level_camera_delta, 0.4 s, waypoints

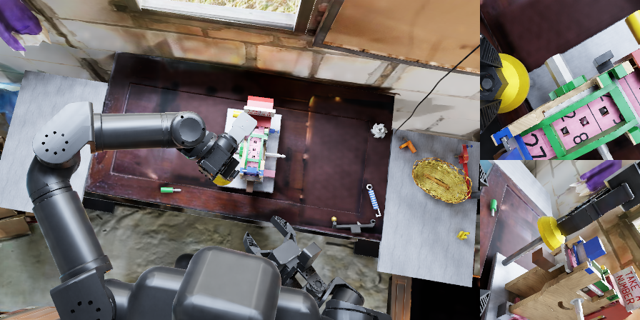R 43 1225 66, -60 22 77, 75 49 45, 94. L -48 1189 205, 0 100 1, 79 0 -61, 32. Camera 1376, 0 98 19, 100 0 0

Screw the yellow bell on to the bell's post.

R500500500500500500499 L500503501500500500497
